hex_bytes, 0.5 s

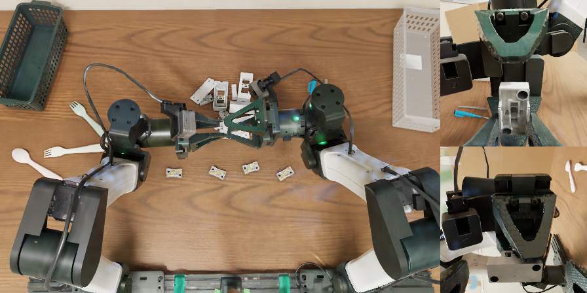R 24 674 275, -100 1 -8, 1 100 8, 72. L 6 684 274, 100 0 6, 6 10 -99, 20. Camera 899, 1 94 33, 100 -1 0

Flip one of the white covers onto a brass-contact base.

80681A8057FE80180FA7D800800800800800800D95
